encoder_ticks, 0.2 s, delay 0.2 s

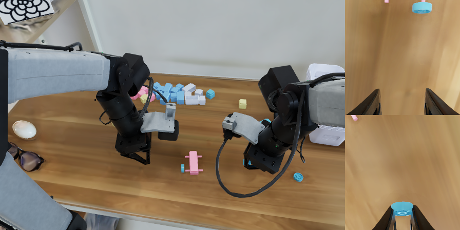R joints 18 80 43 -41 -13 -48, 234 -114 44, 13 29 -95, 92 -40 0, 17. L joints -15 87 53 -53 14 65, 235 126 51, -2 -24 -97, -99 -15 6, 43. Camera -108 -13 554, 67 13 -73, 13 -99 -6
2249,2956,2543,1580,1895,1507,17,1875,3043,2650,1444,2203,2792,43

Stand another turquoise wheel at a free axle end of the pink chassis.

2202,2956,2477,1695,1658,1353,12,1845,3126,2750,1361,1986,2784,43
